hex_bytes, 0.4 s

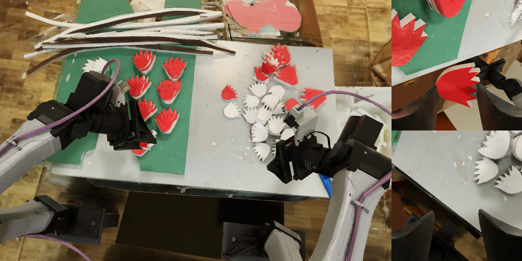R 205 703 129, -51 76 39, 82 30 49, 57. L -129 718 183, 60 79 11, 78 -61 15, 46. Camera 840, 0 96 28, 100 0 0

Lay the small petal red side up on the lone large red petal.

6A3A1971568E61383459781576A821A0A8FB9028B8
